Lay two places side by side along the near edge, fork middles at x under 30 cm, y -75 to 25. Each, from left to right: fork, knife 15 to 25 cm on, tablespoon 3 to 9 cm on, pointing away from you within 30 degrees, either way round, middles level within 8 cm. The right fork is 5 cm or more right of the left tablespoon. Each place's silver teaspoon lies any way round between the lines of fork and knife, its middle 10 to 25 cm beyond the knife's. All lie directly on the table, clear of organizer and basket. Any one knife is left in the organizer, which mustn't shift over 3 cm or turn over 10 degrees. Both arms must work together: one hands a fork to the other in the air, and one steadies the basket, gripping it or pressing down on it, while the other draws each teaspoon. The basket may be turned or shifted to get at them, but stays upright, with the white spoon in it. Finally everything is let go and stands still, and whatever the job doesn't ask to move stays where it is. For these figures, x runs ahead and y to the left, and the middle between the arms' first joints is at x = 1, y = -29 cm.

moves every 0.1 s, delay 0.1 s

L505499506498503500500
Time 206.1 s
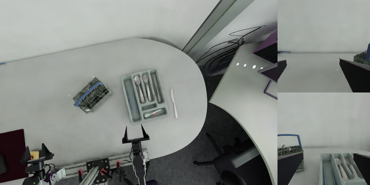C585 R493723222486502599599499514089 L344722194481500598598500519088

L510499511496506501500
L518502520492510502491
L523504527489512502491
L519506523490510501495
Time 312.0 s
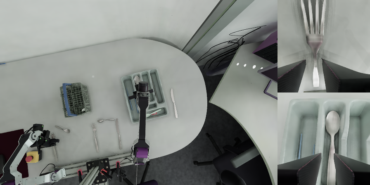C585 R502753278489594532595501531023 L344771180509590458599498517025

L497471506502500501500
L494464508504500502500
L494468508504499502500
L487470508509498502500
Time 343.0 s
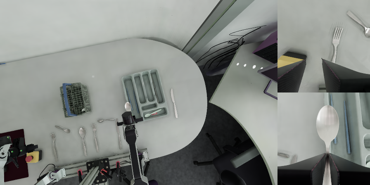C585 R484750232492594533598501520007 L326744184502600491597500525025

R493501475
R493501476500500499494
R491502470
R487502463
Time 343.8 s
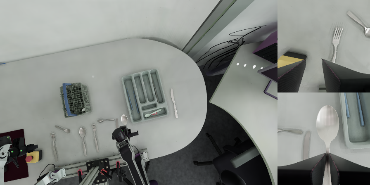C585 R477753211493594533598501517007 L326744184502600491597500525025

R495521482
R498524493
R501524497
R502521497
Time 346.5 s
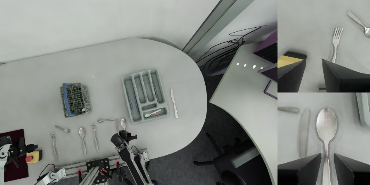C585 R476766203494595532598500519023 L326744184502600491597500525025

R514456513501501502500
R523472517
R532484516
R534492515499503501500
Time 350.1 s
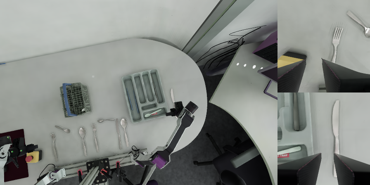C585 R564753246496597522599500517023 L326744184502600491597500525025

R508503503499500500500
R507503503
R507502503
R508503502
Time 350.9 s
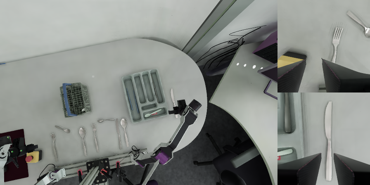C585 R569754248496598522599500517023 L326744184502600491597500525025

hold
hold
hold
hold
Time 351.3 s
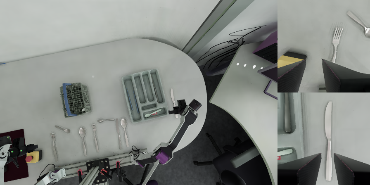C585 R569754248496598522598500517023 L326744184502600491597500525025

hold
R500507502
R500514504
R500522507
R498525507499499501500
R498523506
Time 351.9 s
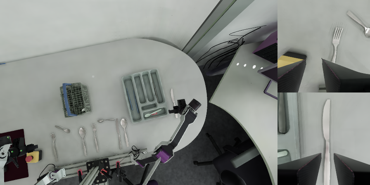C585 R570759249496598522599500517023 L326744184502600491597500525025

R497517505
R497513505
R497511504
R498510503
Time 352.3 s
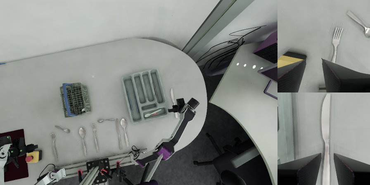C585 R570765251496598521598501518023 L326744184502600491597500525025

R497510503
R497509503
R497509503
R498509503
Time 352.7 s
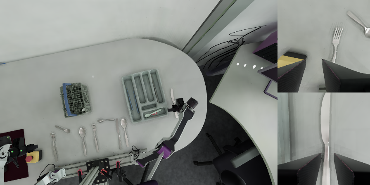C585 R570768251495598521598501518023 L326744184502600491597500525025

R498506502
R497503502
R498501502
R498500502
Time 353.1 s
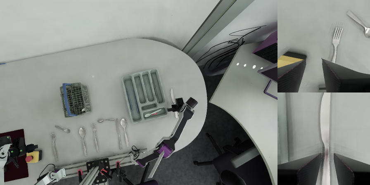C585 R569770252495598521598501518023 L326744184502600491597500525025

R498500502
R498500502
R499500502
R499500502
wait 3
R498503501
R498505502
R498506500
R499507500
R500507499
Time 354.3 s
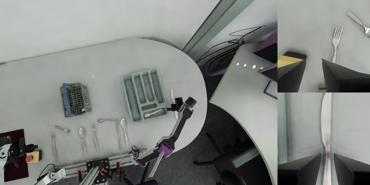C585 R569772253495598521598501518023 L326744184502600491597500525025

R500507499
R499507499
R500500500
R500500500500500500500
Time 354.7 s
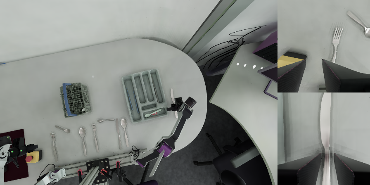C585 R569773253496597522598500518023 L326744184502600491597500525025

hold
hold
R500501500500500500477
R500501499500500500477
R499501499500500500489
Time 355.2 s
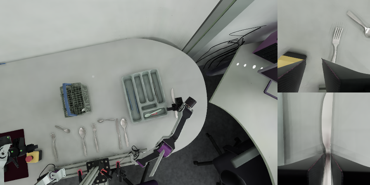C585 R569773253496597522598500518010 L326744184502600491597500525025

R499501499500500500491
R499501499499500501491
R499501499499500501491
hold
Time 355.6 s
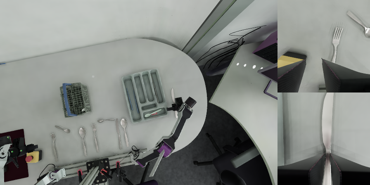C585 R569773253496597522598500518010 L326744184502600491597500525025

hold
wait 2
R499491499
R500481500
R501464501
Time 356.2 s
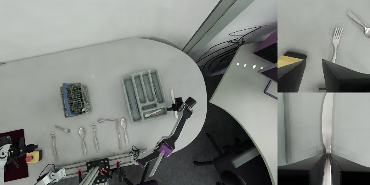C585 R569772252495598520598502518010 L326744184502600491597500525025

R503449504502500498491
R499441503503500497491
R494441501503500498491
R481460496502500498491
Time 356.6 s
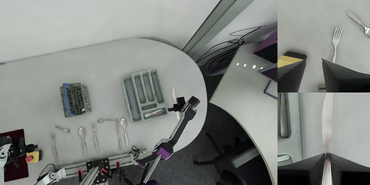C585 R567756252494598520598502518010 L326744184502600491597500525025

R472477492503500498491
R463488487
R462493485
R464494486
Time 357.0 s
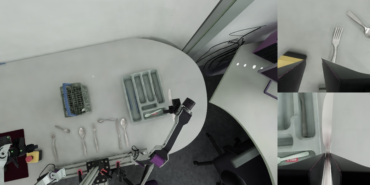C585 R556749249495598521599502517010 L326744184502600491597500525025

R464496486
R476496490
R476496490
R472497489
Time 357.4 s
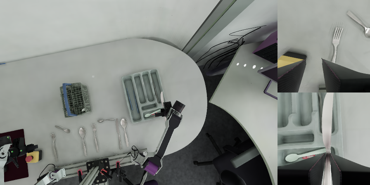C585 R544748244495598521598502517010 L326744184502600491597500525025

R464496487
R476496491
R476496491
R471497489
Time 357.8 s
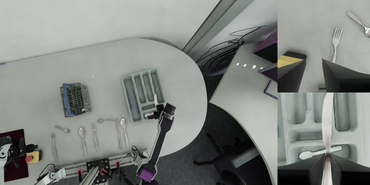C585 R533748240495598521598502517010 L326744184502600491597500525025

R464497486
R476497491
R477497491
R472497490
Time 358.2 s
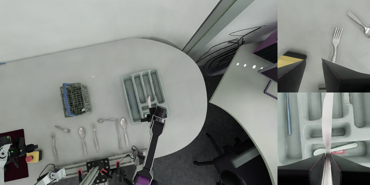C585 R522748236495598520598502517010 L326744184502600491597500525025

R464497487
R476497492
R477497492
R472498490
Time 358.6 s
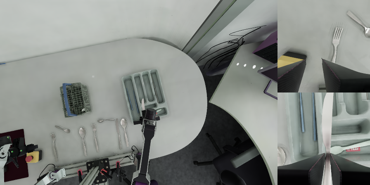C585 R511748232495598520599502517010 L326744184502600491597500525025

R464497487
R476497491
R476497491
R471498489
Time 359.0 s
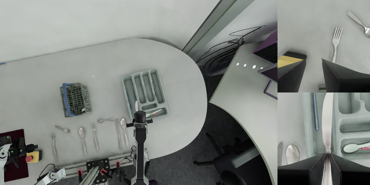C585 R500748228495598521599501517010 L326744184502600491597500525025

R464498487
R477498492
R477498492
R471498489
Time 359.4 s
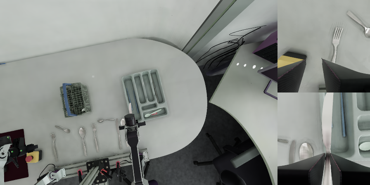C585 R489748225495598521599501517010 L326744184502600491597500525025

R463498486
R477498491
R477498491
R472499489
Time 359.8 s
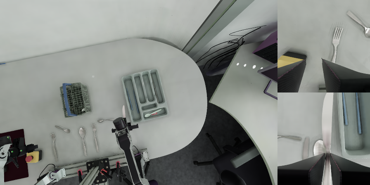C585 R478748221495598521599501517010 L326744184502600491597500525025

R464499486
R477499492
R476498492
R471498490
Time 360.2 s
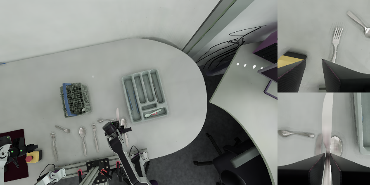C585 R467749216495598521599501517010 L326744184502600491597500525025

R463499486
R476499492
R476499491
R471499489
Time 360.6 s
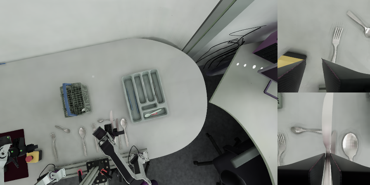C585 R456749212495598521599501517010 L326744184502600491597500525025

R464499486
R476499492
R476499491
R471499488
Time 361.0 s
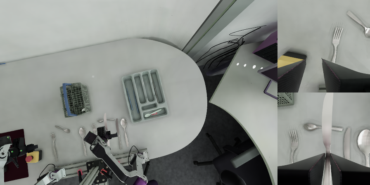C585 R445749208496598521599501517010 L326744184502600491597500525025

R464499485
R476499491
R476499491
R471499488
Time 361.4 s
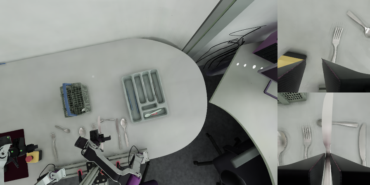C585 R435750203496598521599501517010 L326744184502600491597500525025

R464500484
R476500490
R476500490
R471499487
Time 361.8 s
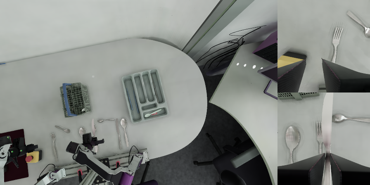C585 R424750198496598521598500517010 L326744184502600491597500525025

R464499484
R476499489
R476499490
R471499487
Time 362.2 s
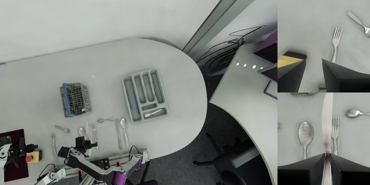C585 R414751193496598520598500517010 L326744184502600491597500525025

R464500483
R475500489
R475500490
R471499487
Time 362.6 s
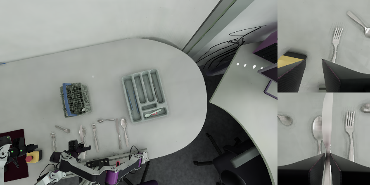C585 R403752187496598520598500518010 L326744184502600491597500525025

R464500484
R475500488
R478509491
R478517491
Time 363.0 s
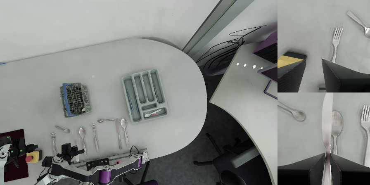C585 R393753182496598520598500518010 L326744184502600491597500525025

R477520490
R486524493
R493523498
R499520501
